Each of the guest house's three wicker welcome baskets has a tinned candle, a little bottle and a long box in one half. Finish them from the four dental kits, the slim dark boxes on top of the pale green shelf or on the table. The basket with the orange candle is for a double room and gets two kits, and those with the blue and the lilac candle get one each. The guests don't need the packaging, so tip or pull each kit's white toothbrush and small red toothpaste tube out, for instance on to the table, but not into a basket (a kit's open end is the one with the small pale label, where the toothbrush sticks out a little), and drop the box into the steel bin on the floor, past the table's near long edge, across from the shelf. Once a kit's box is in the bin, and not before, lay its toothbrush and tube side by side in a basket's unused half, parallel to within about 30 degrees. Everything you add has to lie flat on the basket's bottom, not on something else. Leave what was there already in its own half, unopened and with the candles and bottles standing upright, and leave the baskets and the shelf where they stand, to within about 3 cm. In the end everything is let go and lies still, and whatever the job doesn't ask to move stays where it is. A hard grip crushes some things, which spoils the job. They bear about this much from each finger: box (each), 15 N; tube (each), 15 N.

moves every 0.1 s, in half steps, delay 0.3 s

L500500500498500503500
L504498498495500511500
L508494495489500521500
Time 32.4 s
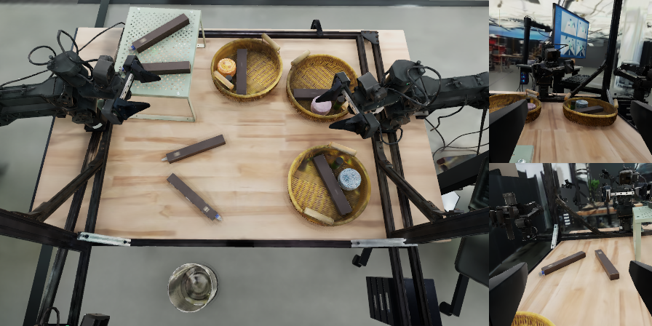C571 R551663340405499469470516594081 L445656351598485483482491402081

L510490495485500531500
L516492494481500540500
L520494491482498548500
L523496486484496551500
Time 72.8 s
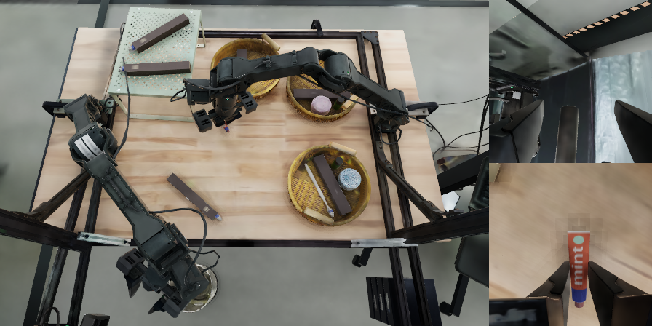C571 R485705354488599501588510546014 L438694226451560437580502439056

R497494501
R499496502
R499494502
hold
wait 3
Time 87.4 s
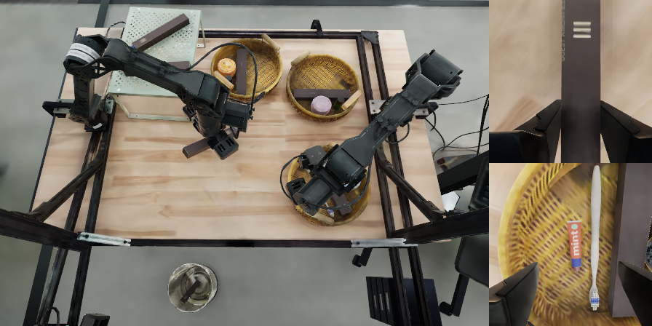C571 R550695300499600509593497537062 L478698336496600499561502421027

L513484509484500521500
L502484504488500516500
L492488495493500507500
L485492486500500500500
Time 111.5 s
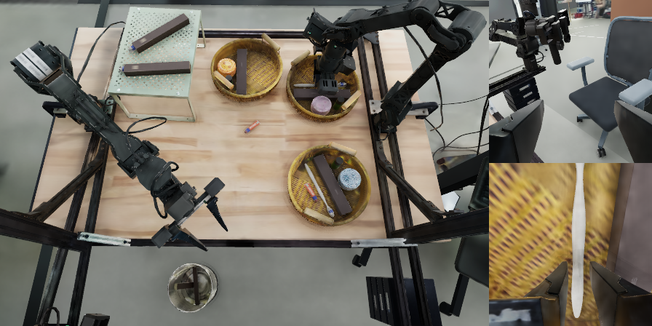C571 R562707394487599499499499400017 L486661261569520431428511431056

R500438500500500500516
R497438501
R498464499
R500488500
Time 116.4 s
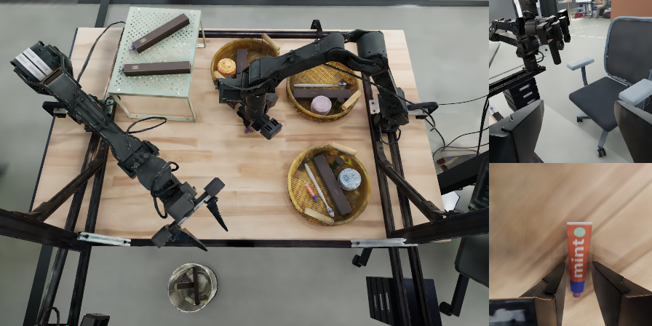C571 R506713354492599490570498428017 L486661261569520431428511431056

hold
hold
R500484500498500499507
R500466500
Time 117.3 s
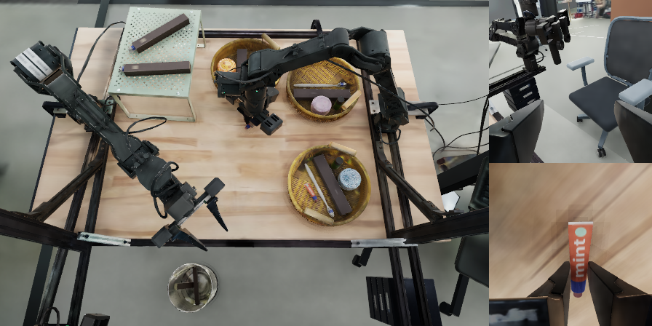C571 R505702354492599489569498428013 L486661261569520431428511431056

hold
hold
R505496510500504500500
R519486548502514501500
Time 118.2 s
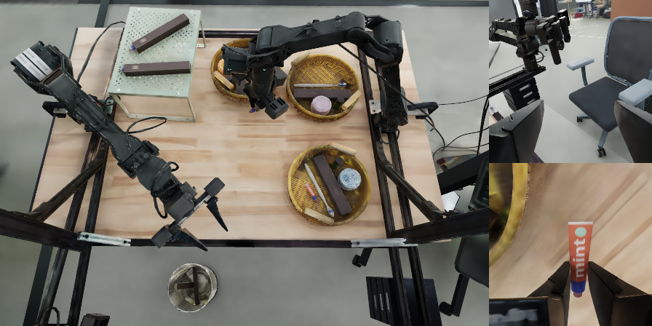C571 R514695369491599491557498418013 L486661261569520431428511431056

R653480598500554500500
R645490571500550500500
R627496546500544500500
R598500525500534500500
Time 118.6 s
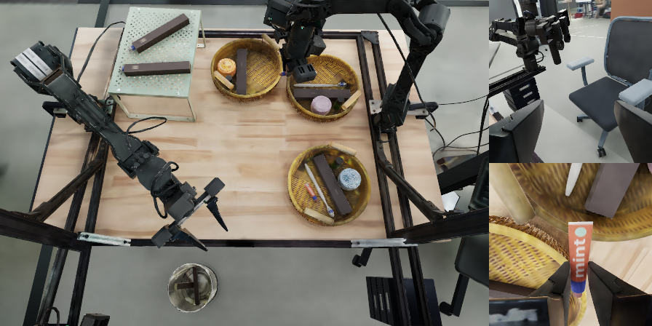C571 R542689394488599495523498403013 L486661261569520431428511431056

R559500512500520500500
R524500503501508498500
R504500500
hold
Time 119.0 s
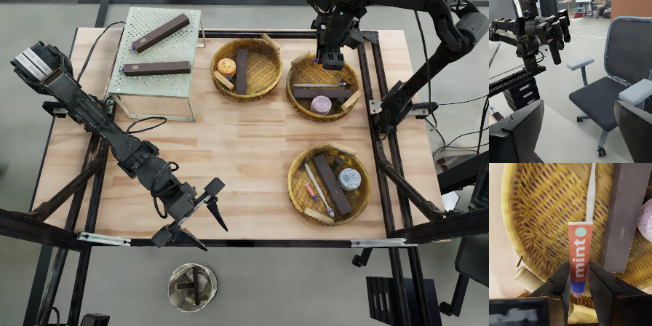C571 R562688400487599498498498400013 L486661261569520431428511431056

hold
hold
hold
hold
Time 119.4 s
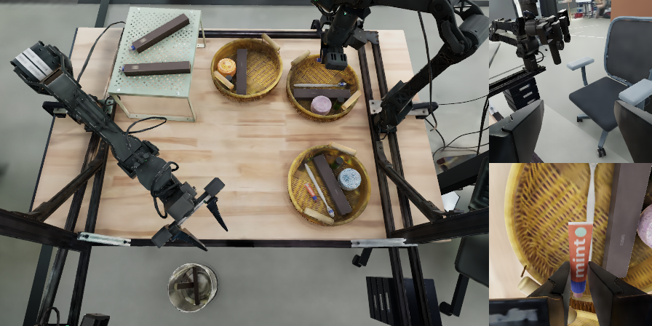C571 R562688400487599498498498400013 L487661262570520431429511431056

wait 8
L504500505
L509500515502496501500
L518500531505494503500
L528500549508490505500
L535500565512486508500
L540498582513484509500
L540498597514482511500
L539498610515480514500
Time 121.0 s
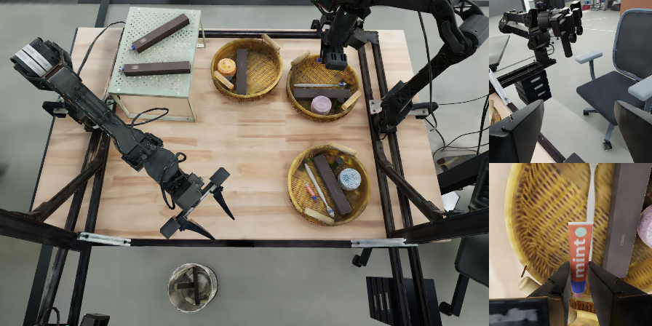C571 R562688400487599498498498400013 L492661270573526437433512427056

L533498623516478515500
L526498638515476517500
L515496645516476520500
L500496649515474521500
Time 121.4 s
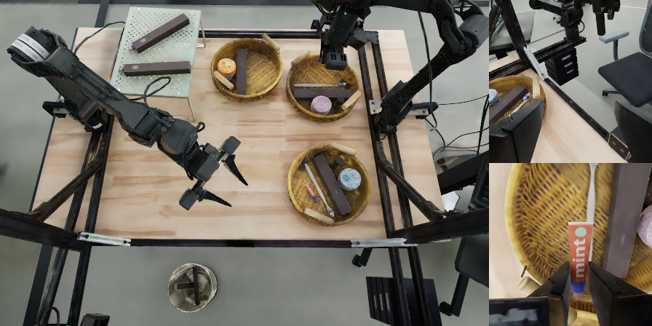C571 R562688400487599498498498400013 L500661292578539452443514419056

L486494652514474523500
L471498653512474526500
L456496650511474528500
L441496645509472527500
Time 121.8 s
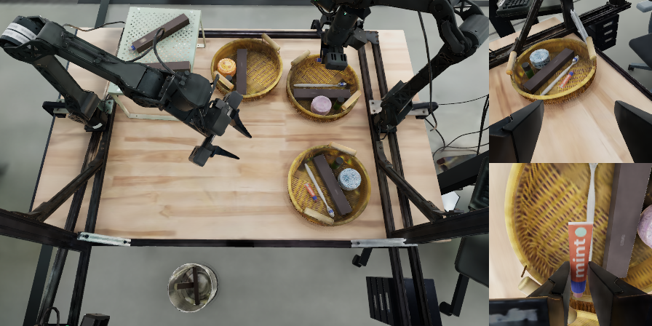C571 R562688400487599498498498400013 L500661322578555471456515411056

L426494635506472528500
L415492622504474527500
L407492609502476527500
L400492593498476525500
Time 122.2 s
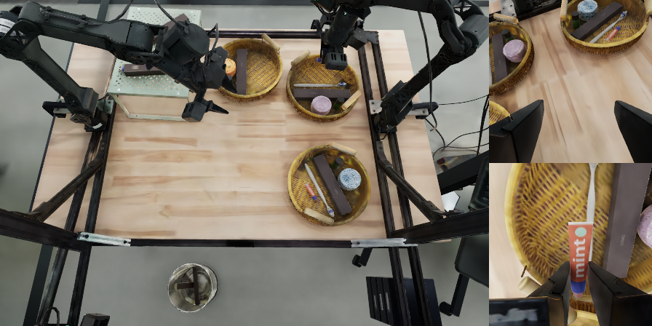C571 R562688400487599498498498400013 L489660352570571489471514405056

L397492579497478524500
L396492562497480524500
L399492547495480523500
L405490537494482520500
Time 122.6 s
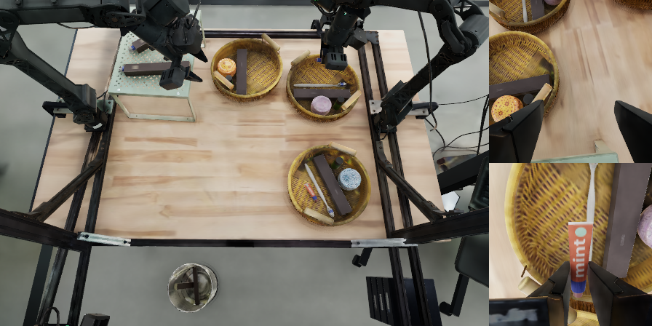C571 R562688400487599498498498400013 L469658372557582499486509401056

L413492528494484517500
L423492517494486513500
L435494509494488510500
L447494504494490510500
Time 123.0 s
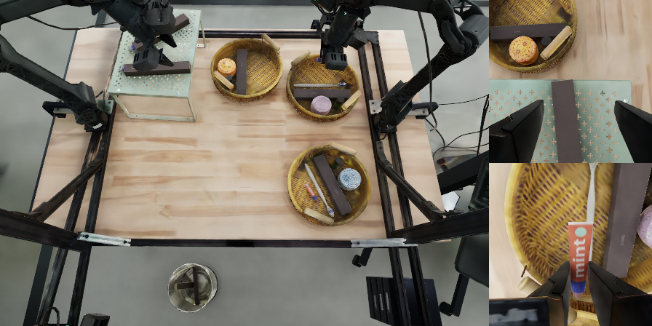C571 R562688400487599498498498400013 L450656380544590503498504400056

L463494502496494507500
L478496500
L493498500
hold
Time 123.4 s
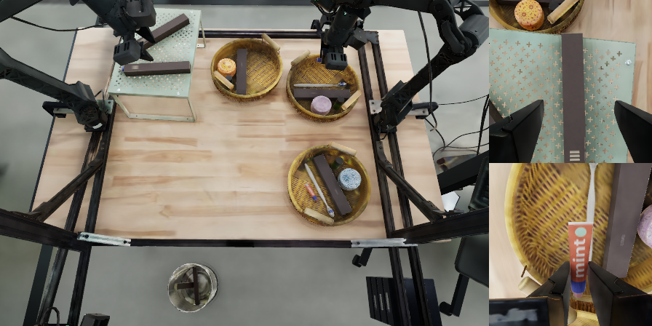C571 R562688400487599498498498400013 L439655381537593502505500400056

hold
hold
hold
R499510502 L503510499500498500495
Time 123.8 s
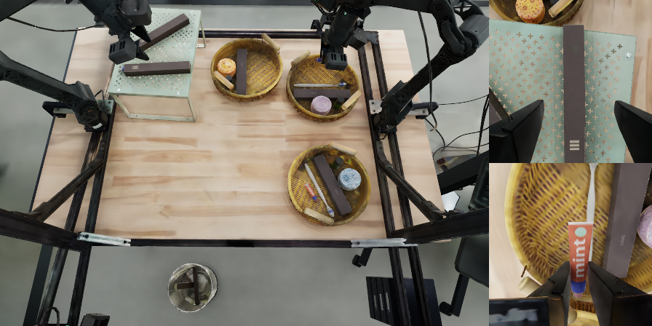C571 R562688400487599498498498400013 L438654381537593502505500400056

R502524501 L502522501499498502495
R501530503 L502528501500498500491
R502526501 L502522501500498500493
R499524502 L502522501500498500495
R499528502 L502522501
R500532500 L502526501
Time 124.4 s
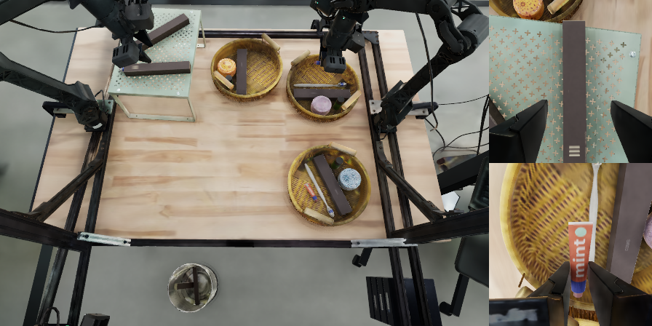C571 R563693400487599499497498400013 L439659381537593502506500400046

R500530500 L503526502
R502528501 L503524502500498500500
R500528500 L502524501
R500530500 L502522501
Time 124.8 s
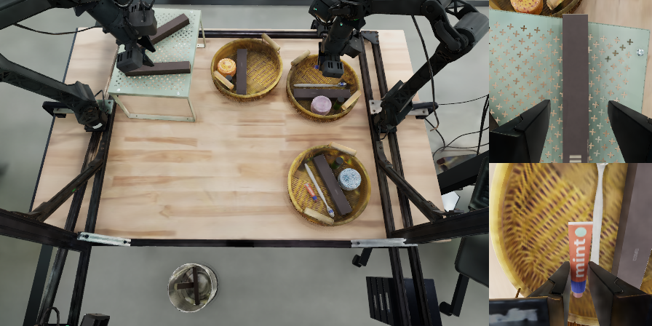C571 R563698400487599499497498400013 L439664381537593502506500400045

R500530500 L502524501
R500526500 L502520501
R500528500 L500522500
R500530500 L500526500
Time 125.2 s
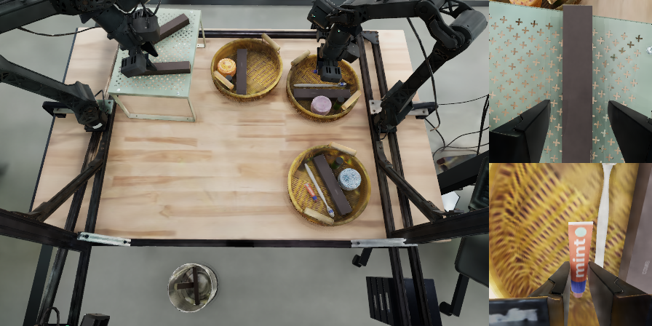C571 R563704400487599499497498400013 L439668382537593502507500400045

R500522500 L500518500
R500514500 L500514500
R500514500 L500516500
R499512497500500500514 L500512500502498501495
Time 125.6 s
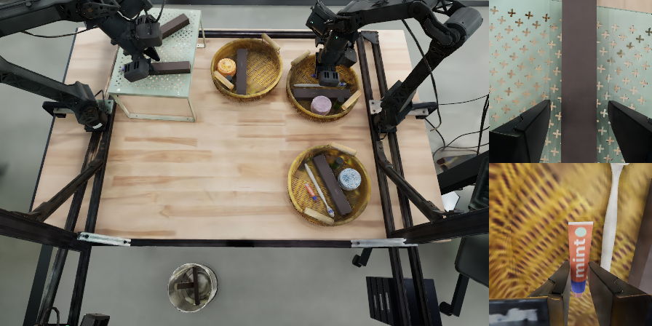C571 R563709400487599499497498400013 L440673382537593502507500400045

R500506500500502500508 L497504501502498501495
L499500502500498500491
L500500500500500500491
L500500500500500500491
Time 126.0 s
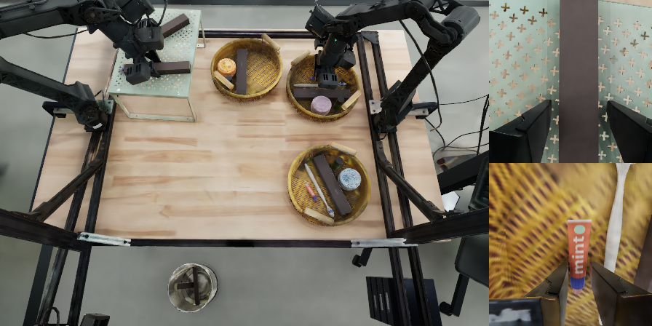C571 R563711400487599499497498400022 L439674382537593503508500400040

L500500500500500500491
L500498500500500500491
L500500500500500500494
hold
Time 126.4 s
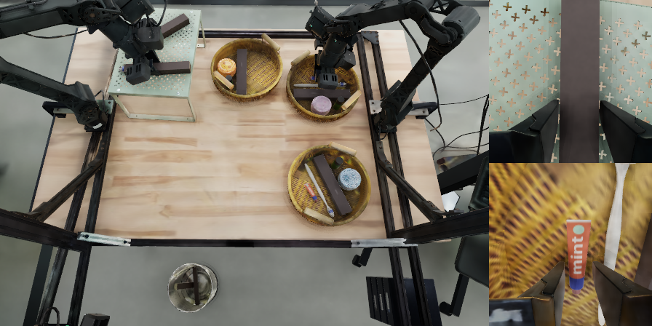C571 R563711400487599499497498400021 L439674382537593503508500400029

hold
hold
R501490498 L500494500500500500506
R500480500 L500488500
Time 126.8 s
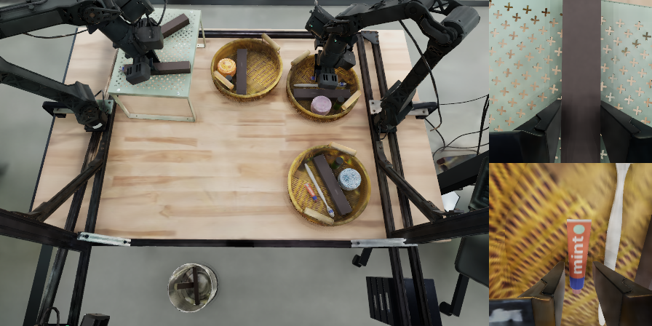C571 R563711400487599499497498400021 L440674382537593503508500400027

R500472500 L500484500
R500470500 L500486500
R500470500 L500488500
R501472498 L500488500
R503472499500500500540 L500486500
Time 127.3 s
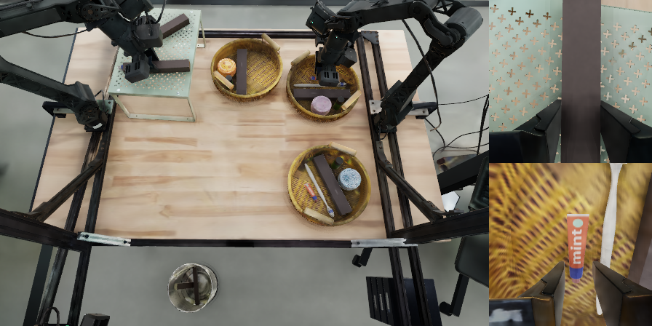C571 R563706400487599499497498400021 L439672382537593503508500400027

R500470500500500500540 L500484500
R500470500500500500530 L500482500
R500470500500500500511 L500482500
R500478500 L500486500
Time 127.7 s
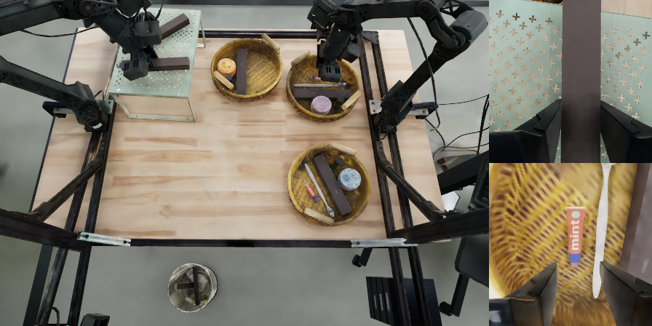C571 R563701400487599499497498400052 L439669382537593503508500400027

R500478500 L500486500
R502474501 L500482500
R503468499 L500480500
R500468500 L500482500
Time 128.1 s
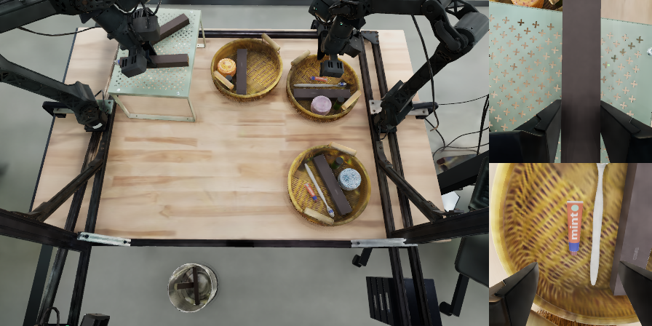C571 R562696401487599499497498400063 L439666382537593503508500400027

R500478500 L500486500
R500478500 L500486500
R500476500 L500482500
R498470499 L500480500
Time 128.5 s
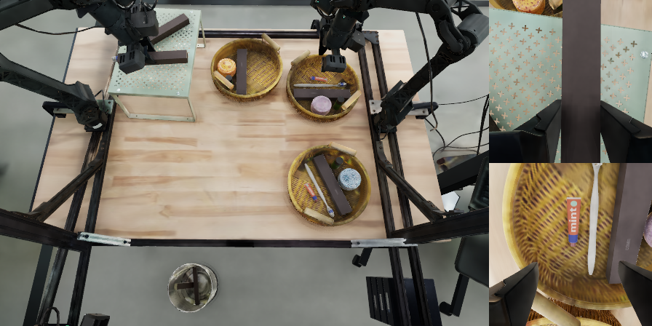C571 R563690401487599499497498400063 L439663382537593503508500400027

R500470500 L500480500
R501478498 L502484501
R500490500 L500492500
hold
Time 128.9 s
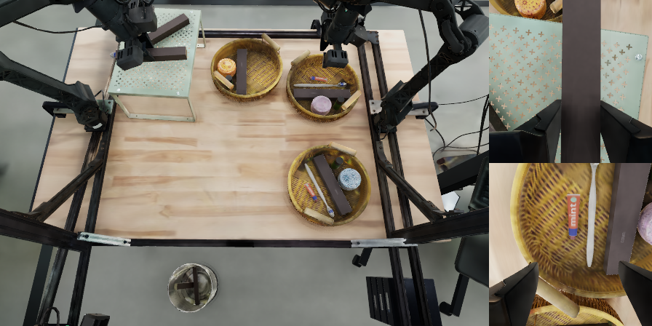C571 R562685401487599499497498400063 L440659382537593503508500400027

hold
hold
hold
L506500499500502500500
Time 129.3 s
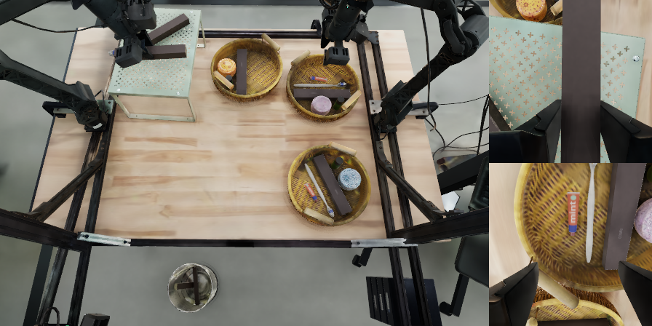C571 R562683401487599499497498400063 L439658382537593503508500400027

L525500495498510499500
L550498489499522497500
L573500482498534496500
L594506472498542496500
L610512458498550496500
L621520444496556495500
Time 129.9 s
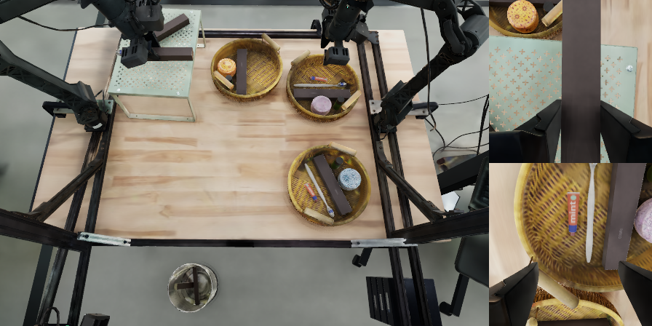C571 R562683401487599499497498400063 L448658380538593497495499400027

L626532429494560494500
L629542414495562492500
L624554399495562492500
L614564385494562491500
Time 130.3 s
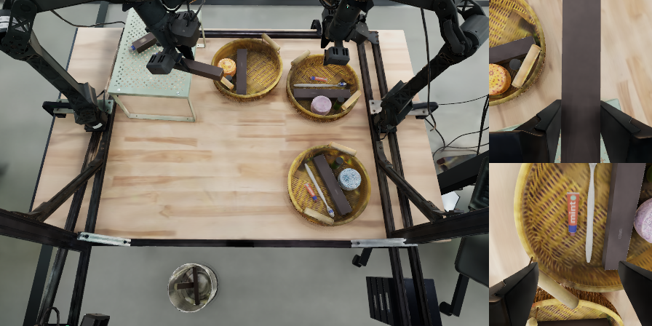C571 R562683401487599499497498400063 L471663369536591480458496409027

L599570378492560490500
L582574375494556491500
L565574383494550491500
L547572393493544493500
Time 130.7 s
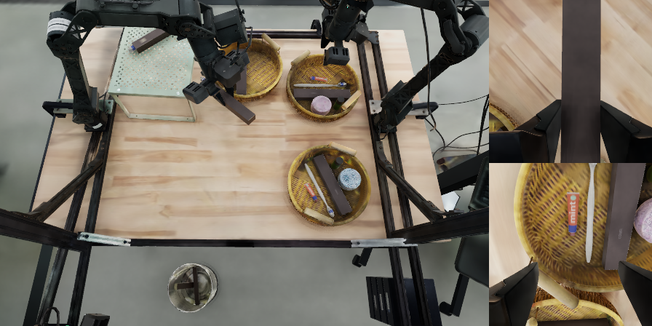C571 R562683401487599499497498400063 L496678344527588460421496439027

L534562410494536494500
L521546430496526495500
L510526459497516498500
L504510483498506499500
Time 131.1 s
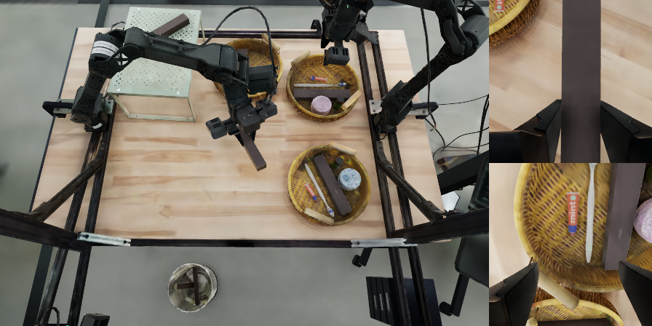C571 R562683401487599499497498400063 L505691326518585450407497462027

L502502497
hold
hold
hold
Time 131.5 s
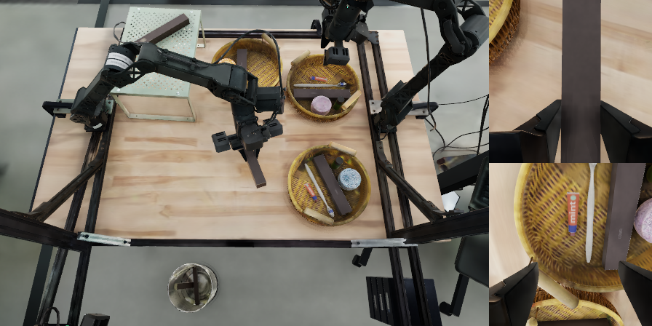C571 R562683401487599499497498400063 L506694320515584448405498469027

hold
L501512503
L501524503498500499500
L499524502
L496520510486500496500
L493514515474500493500
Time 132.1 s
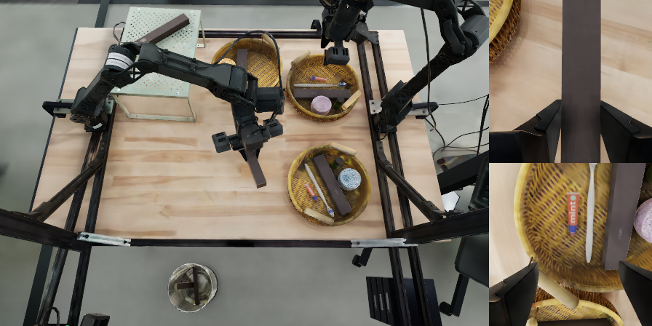C571 R562683401487599499497498400063 L506696321516584448405498468027

L492502521466500490500
L492490521465500487500
L497488512478502490500
L495486511481502493500
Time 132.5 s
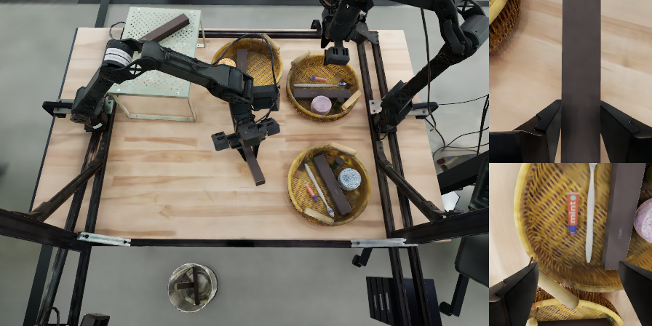C571 R562683401487599499497498400063 L505699323520575436405497468027

L493480515475500491500
L494486513478500493500
L497486512481500493500
L497484508481502493500
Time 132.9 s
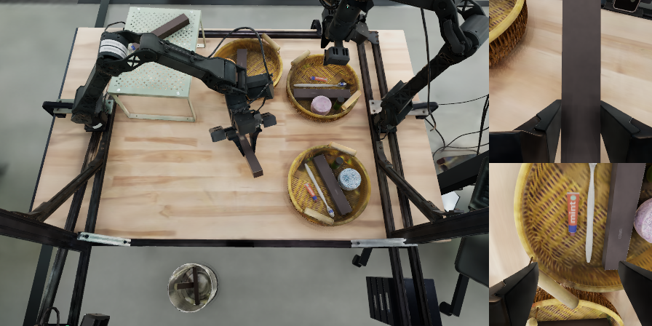C571 R562683401487599499497498400063 L504696326524561424405498468027

L501486498486500496500
L504488486
L506492475502500501500
L507492474506500502500
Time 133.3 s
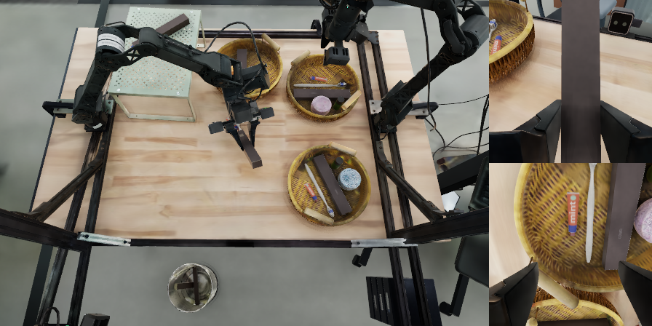C571 R562683401487599499497498400063 L504693328527550418405499468027

L506494483
L506494483504500500500
L508492479504500500500
L506494483
